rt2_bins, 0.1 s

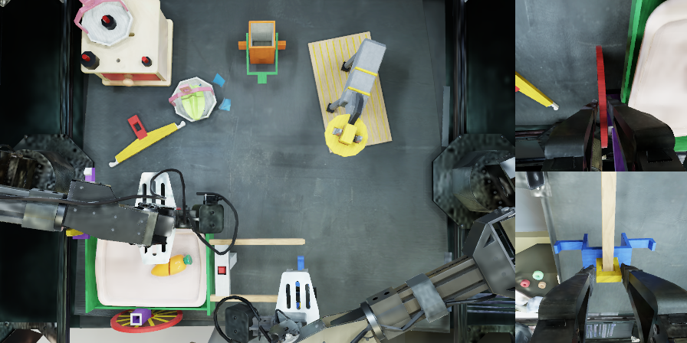R -215 -74 154, 1 -9 -100, 100 2 0, 24. L -61 202 124, 0 17 -98, -100 -3 0, 7. Camera -3 0 852, 3 1 -100, 0 -100 -1

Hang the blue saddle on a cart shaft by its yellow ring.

0 128 132 127 128 128 128 205 128 128 128 128 128 128 255
